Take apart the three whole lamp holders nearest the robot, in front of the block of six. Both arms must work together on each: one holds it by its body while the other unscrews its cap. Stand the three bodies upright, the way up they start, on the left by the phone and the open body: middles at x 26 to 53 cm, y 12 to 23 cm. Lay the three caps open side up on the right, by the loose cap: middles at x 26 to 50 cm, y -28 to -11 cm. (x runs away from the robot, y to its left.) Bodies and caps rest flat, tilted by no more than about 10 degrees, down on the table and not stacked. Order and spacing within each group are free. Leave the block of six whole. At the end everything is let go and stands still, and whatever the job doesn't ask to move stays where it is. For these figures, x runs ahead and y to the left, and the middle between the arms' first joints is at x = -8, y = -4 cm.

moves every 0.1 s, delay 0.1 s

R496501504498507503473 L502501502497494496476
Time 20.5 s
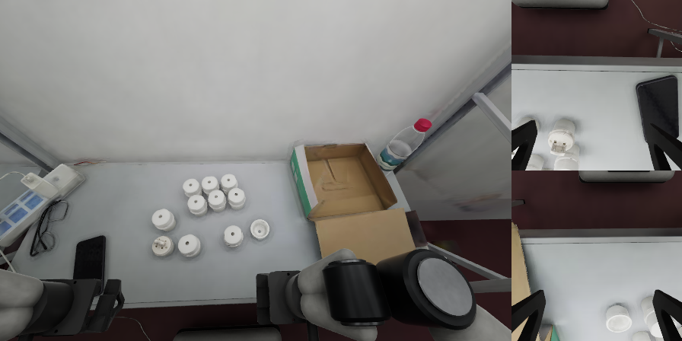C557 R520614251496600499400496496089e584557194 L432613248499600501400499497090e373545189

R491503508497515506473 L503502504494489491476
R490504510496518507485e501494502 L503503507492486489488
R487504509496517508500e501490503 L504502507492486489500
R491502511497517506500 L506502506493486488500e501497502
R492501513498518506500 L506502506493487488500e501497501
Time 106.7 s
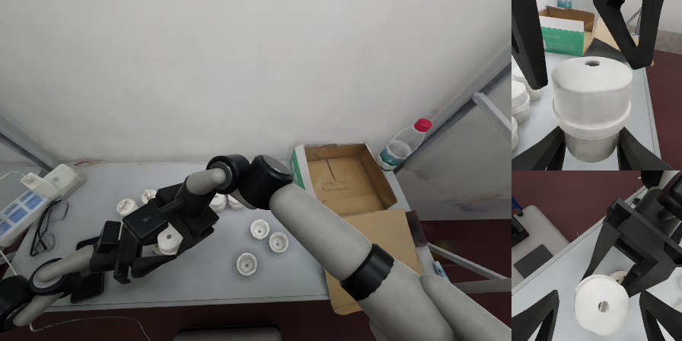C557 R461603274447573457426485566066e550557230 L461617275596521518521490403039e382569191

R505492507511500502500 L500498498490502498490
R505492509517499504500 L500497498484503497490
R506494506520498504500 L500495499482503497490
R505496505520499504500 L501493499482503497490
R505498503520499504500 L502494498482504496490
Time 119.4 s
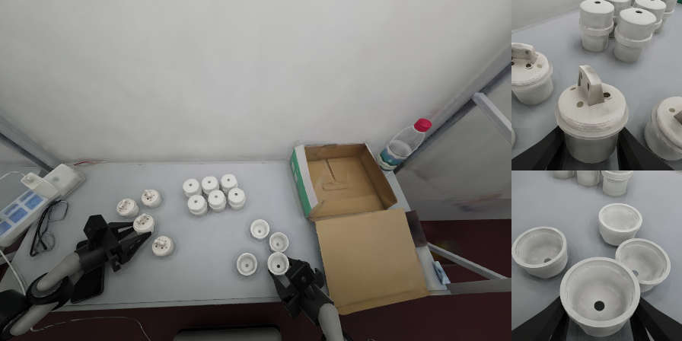C557 R518640269444548568576496565047e584563182 L432639291565540565572496431039e382571189

R500501500500500502490 L496505501
R500501500 L497506501502499501490
R500501500 L496506501
R500502500499500502490 L496506501
R500501500 L497505501501498501490
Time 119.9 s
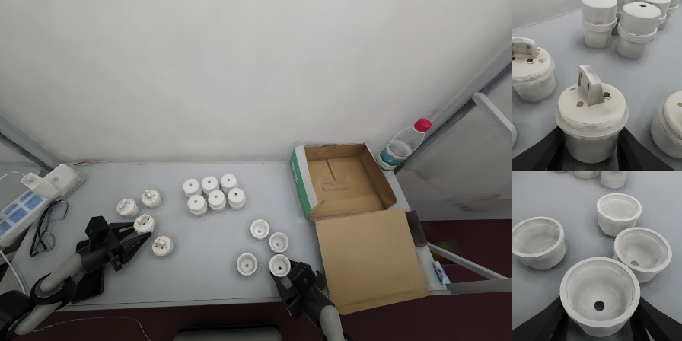C557 R519642269445548568577498564047e584564181 L431640292564539566572498431039e383572189

R500501500 L497505501
L497504500
R498499501 L496503500
R498497502 L496502501
R498497502 L496502501
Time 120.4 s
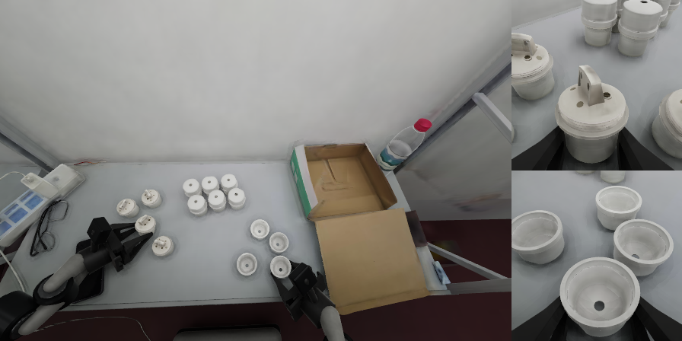C557 R519643268445548568577499564047e584564181 L431641292564539566573499431039e383573189

R498497501 L496502501
R498497501 L497502500
R499498501 L498501500
hold
hold
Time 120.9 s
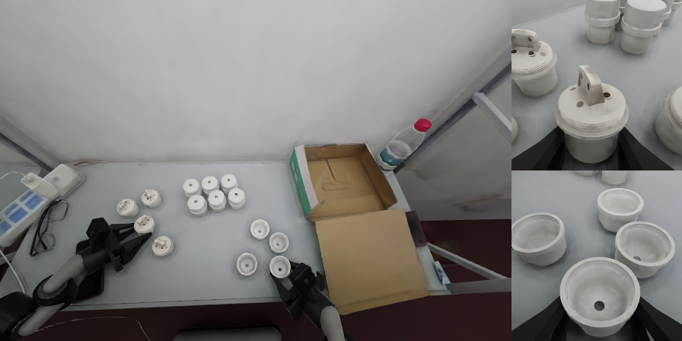C557 R519643268444548568577499564047e584564181 L430642292563539567573499432039e383573188

hold
hold
R500500500500500500516 L500500500500500500522
R500500500500500500516 L500500500500500500522
R500500501500500500514 L500500500500500500520
hold
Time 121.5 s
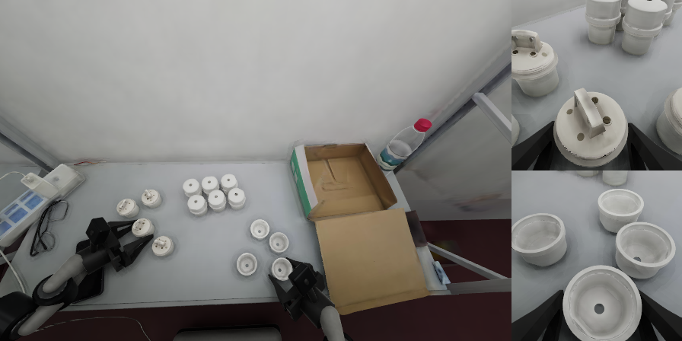C557 R519643268444548567577500564059e584564181 L430642292563539567573499432058e383573188

hold
hold
hold
R500494500 L499495498
R500488499 L497490497
R500484500 L497486496
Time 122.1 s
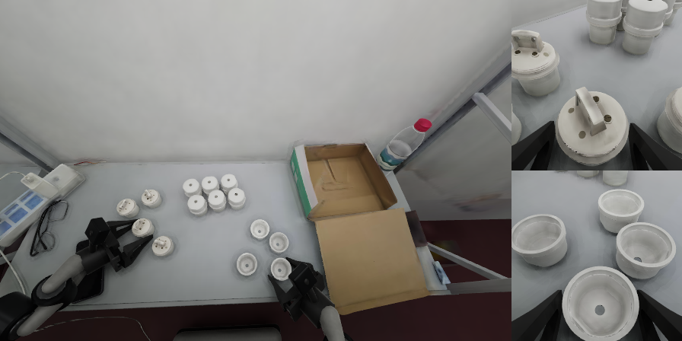C557 R518642268443548567576500565060e584563181 L430641292562539568573500432060e383573188

R502483502 L497486495
R502483502 L497486495
R501482501 L497487495
R501483501 L498488495
R502486502 L499490495
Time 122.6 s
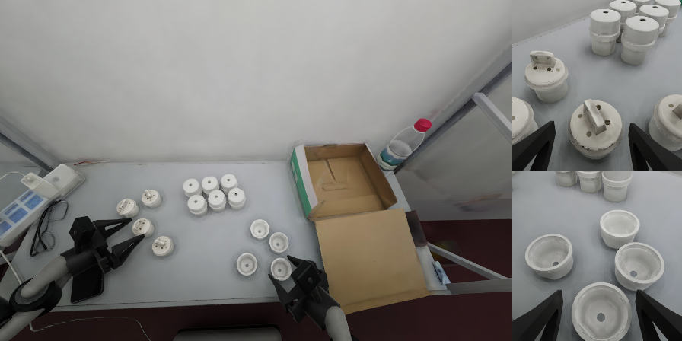C557 R518634268443548567576500565060e586556183 L427634290562539568574500432060e379567186

R502486502 L499489495
R501484501 L499487495
R500482501 L498486495
R501483501 L497486495
R501483501 L498486495
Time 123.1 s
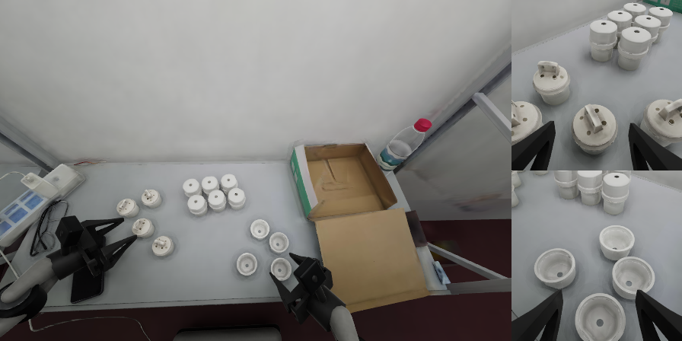C557 R518628268443548567576500565060e587548186 L426628288562539568574500432060e376560185

R501482502 L499486495
R501482502 L498485495
R501488501 L499490496
R501494501 L501496498
R501498500 L502499498
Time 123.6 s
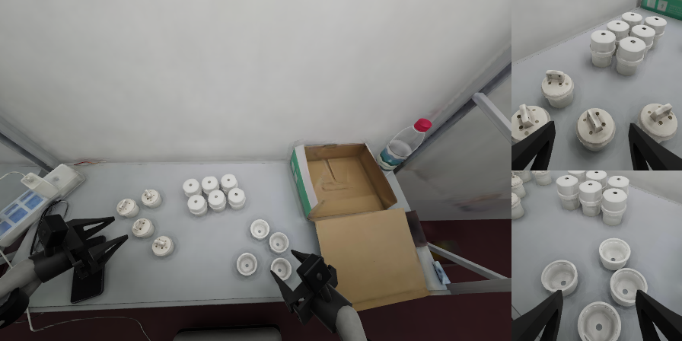C557 R518621268443548567576500565060e587541187 L424623287562540568574501432060e374554184

R501498501 L503499498
R501498501 L503499498
R501498501 L503499498
hold
hold
hold
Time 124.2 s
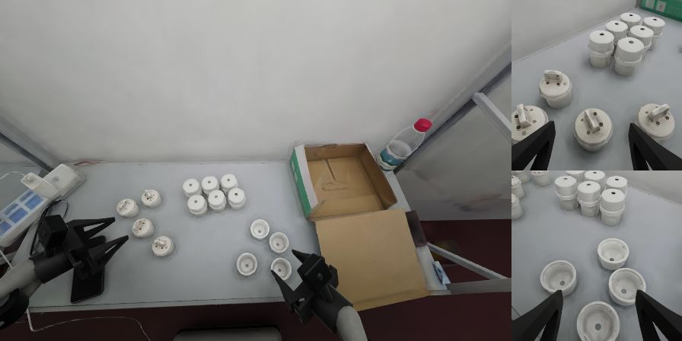C557 R519621268443548567576500565060e587541187 L425623286562539567574500432060e374554184

hold
hold
hold
hold
hold
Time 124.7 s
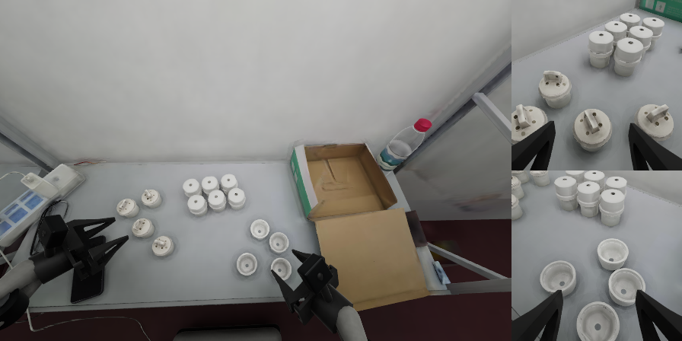C557 R519621268443548567576500564060e587541187 L425623286562539567573500432060e374554184

hold
hold
hold
hold
hold
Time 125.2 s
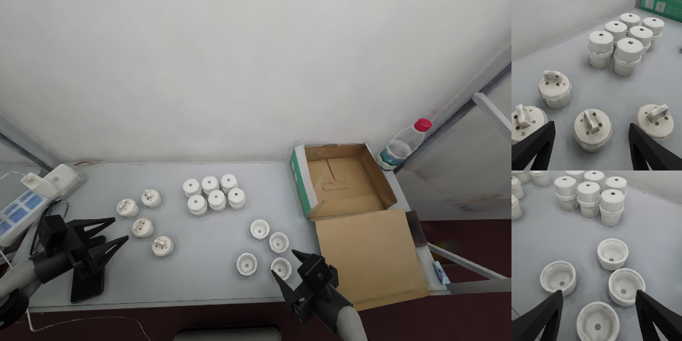C557 R519621268443548567576500564060e587541187 L425623286562539567573500432060e374554184

hold
hold
hold
hold
hold
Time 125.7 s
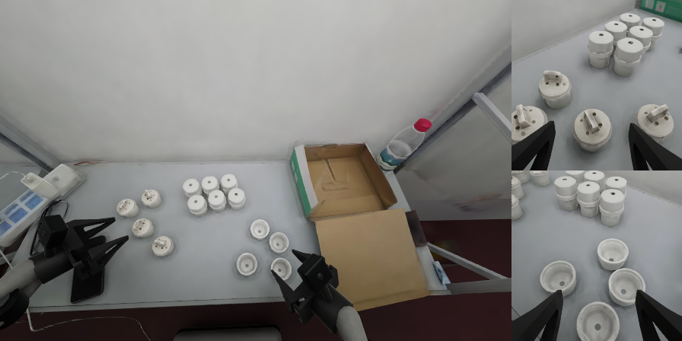C557 R519621268443548567576500564060e587541187 L425623286562539567573499432060e374554184

done
